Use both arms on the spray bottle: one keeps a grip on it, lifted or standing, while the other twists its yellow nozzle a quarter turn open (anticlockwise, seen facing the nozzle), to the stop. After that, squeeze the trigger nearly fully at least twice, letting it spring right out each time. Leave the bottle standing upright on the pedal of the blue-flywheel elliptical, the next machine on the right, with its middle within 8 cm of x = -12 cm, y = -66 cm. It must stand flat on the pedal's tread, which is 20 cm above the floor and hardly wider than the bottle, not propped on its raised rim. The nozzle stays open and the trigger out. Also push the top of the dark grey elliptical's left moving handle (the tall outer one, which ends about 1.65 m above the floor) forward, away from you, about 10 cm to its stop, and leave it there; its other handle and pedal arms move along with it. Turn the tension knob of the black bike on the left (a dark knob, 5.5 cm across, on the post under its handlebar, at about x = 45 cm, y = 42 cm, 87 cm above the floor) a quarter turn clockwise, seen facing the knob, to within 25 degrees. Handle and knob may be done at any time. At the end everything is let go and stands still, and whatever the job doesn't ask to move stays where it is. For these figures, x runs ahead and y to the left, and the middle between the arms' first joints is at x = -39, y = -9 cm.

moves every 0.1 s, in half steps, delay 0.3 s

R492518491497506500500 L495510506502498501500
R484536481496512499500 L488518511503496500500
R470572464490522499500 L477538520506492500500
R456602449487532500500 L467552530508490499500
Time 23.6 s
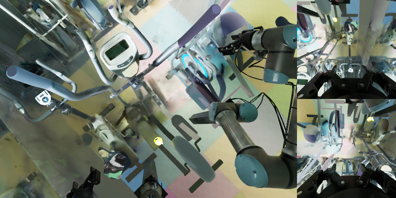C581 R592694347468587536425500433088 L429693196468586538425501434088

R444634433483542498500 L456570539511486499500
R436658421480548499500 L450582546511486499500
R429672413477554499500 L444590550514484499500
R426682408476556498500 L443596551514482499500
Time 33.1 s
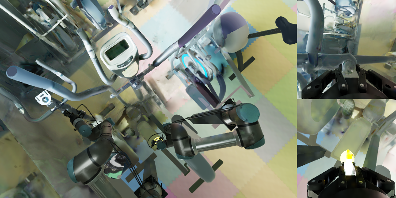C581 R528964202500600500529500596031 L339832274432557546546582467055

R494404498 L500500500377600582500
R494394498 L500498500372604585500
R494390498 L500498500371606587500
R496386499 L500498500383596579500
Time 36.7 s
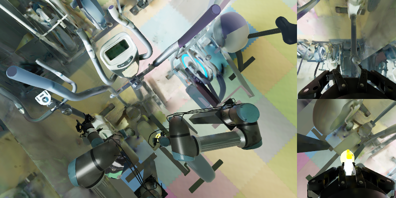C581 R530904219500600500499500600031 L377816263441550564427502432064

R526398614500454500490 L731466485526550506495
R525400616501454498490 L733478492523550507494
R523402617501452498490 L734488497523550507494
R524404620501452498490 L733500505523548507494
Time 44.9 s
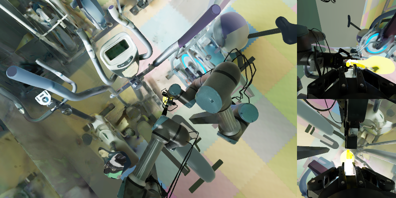C581 R542842305500600500404500528031 L537830288532500595504600499041

R500500500500412500490 L511532491526500583514
R500500500500406500490 L512534495528500584512
R499500502500404500490 L513534498528500584513
R499500502500404500490 L513534498528500584511
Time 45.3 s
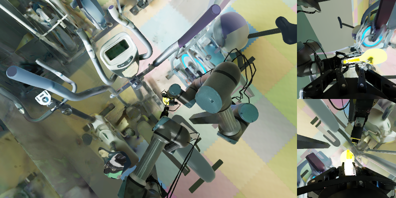C581 R542842305500600500400500499031 L537834284532500595474596509054

R499500502500402500490 L514534499528500584514
R499500502500402500490 L514534499528500584512
R500500500500402500490 L514534499529500586514
R500500500500402500490 L514534499529500586512
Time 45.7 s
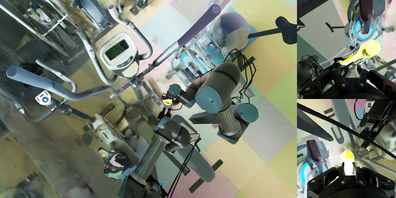C581 R542842305500600500408500460031 L538837284532500595443580519066

R500500500500408500490 L513534498528500582512
R500500500500414500490 L511532499524500576510
R500500500500426500490 L510528498521500565509
R499500502500436500490 L508524499517500557508
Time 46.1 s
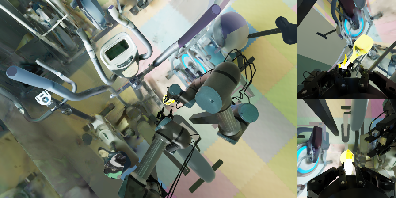C581 R542842305500600500431500427031 L540841284532500595419552527078

R499500502500452500490 L507518498513500543505
R499500502502464501490 L506514500510500532500
R499500502502478501490 L504510498506500521500
R499500502502486501490 L501508498505500512500
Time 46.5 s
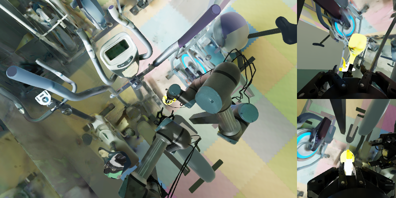C581 R542842305500600499456500410031 L541844284532500595409526531086

R502500501500492500490 L501506498502500507500
L501504498
hold
hold
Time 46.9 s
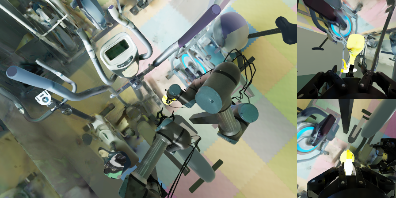C581 R542842305500600500465500406031 L541845284532500595407518531087

hold
hold
hold
hold
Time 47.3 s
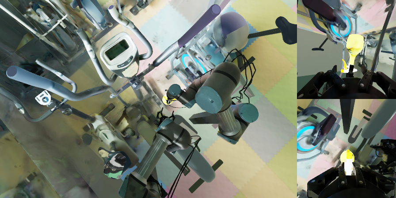C581 R542842305500600500466500406031 L541845284532500595407517531087

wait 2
L503500515
L508500531
L517500560
L524496586
L531494605
L535494616
L534494611
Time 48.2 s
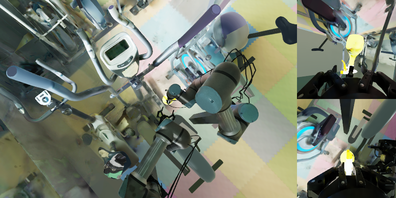C581 R542842305500600500466500406031 L543846289532501595407517531087

L532494601
L525494579
L520494559
L509494539501500498482
